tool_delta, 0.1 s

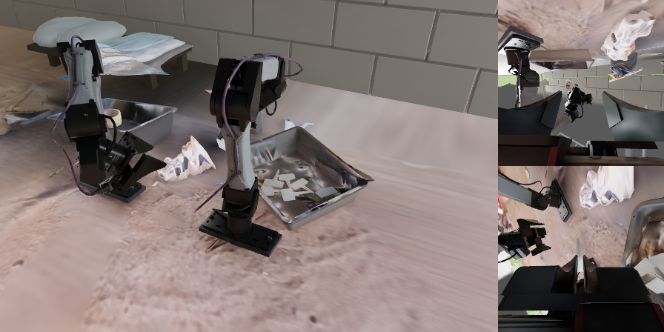R -75 571 1016, -74 65 16, 66 67 35, 11. L -261 593 934, 60 68 42, -52 -6 85, 87. Camera 790, 0 56 83, 100 1 0

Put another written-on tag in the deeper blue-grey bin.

R503489496504502500489
